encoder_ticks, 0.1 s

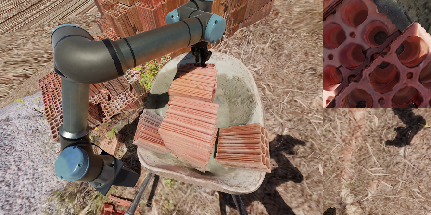R joints 45 -126 110 -96 -70 -40, 383 -558 806, 49 2 -87, -1 100 1, 88. L joints 60 -50 60 -100 -90 2, 724 234 539, -1 1 -100, 52 85 1, 42. Camera 119 46 1041, 41 42 -81, 45 -87 -22
2566,613,3303,956,1256,1587,88,2729,1484,2726,911,1025,2071,42

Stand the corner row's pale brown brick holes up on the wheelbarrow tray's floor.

2566,613,3303,956,1256,1587,88,2733,1452,2697,971,1025,2142,42
